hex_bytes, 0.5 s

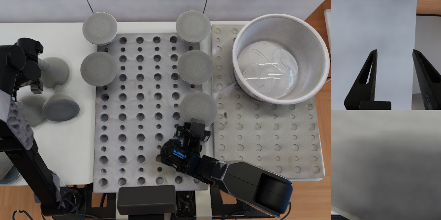R 104 827 152, 15 34 93, 99 2 -17, 33. L -516 727 208, -85 51 -13, 17 2 -99, 46. Camera 868, 1 98 20, 100 -1 0

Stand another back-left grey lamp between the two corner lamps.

80C8075F47F176B80D6A78C47916D7981AACB0C86E
